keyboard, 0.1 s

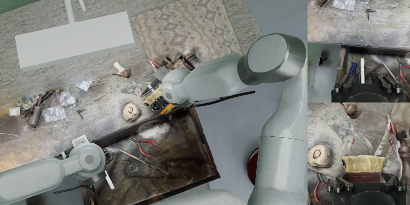R 34 1315 354, -13 98 12, 72 1 69, 89. L -185 1257 138, -9 99 15, 88 0 48, 28. Camera 1330, 0 97 25, 100 0 0

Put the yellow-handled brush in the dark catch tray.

R> a1 f1 i1 l1
